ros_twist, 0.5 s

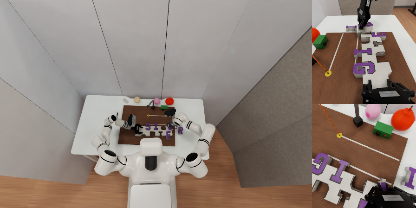R 401 -147 77, 25 11 -96, 40 -92 0, 12. L 346 108 57, 3 -65 -75, -100 -4 -1, 44. Camera -140 -18 1452, 48 0 -88, 3 -100 1

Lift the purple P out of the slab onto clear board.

right_twist: {linear: {x: -0.038, y: -0.120, z: 0.003}, angular: {x: -0.01, y: 0.00, z: 0.74}}
right_gripper: {position: 0.000}
left_twist: {linear: {x: 0.000, y: 0.000, z: 0.000}, angular: {x: 0.00, y: 0.00, z: 0.00}}
left_gripper: {position: 0.044}
